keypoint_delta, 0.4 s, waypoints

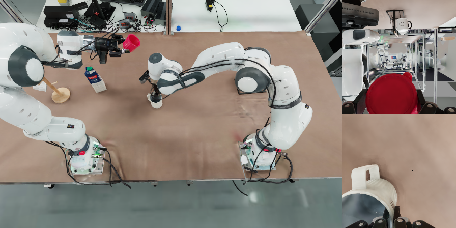R -66 1044 615, 1 100 0, 54 -1 84, 5. L -222 752 746, 100 9 3, -3 0 100, 66. Camera 1127, 1 91 41, 100 -1 0

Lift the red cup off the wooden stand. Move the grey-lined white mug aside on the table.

R500500500503500505498500496 L500495495501499462499499541
